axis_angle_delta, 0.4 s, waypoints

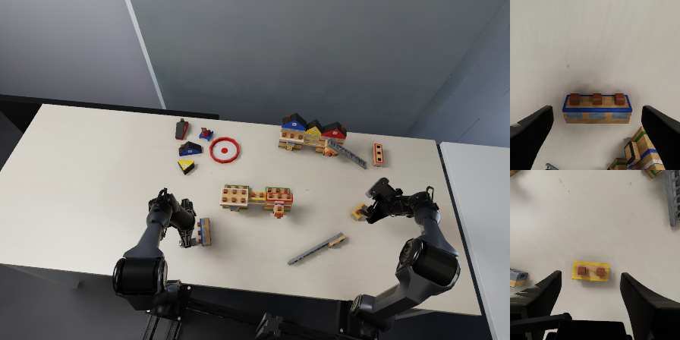R 357 -339 106, 39 34 -86, 72 -69 5, 68. L 214 265 64, 7 -25 -97, 97 26 0, 97. Camera -120 43 1056, 51 3 -86, 10 -99 3

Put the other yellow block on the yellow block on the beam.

right position: 0.2 -0.1 -1.5; rotation: 0.52 0.85 -0.03 3.3; gripper: 6.9
left position: 0.0 0.0 0.0; rotation: 0.23 -0.04 0.97 0.1; gripper: 9.7
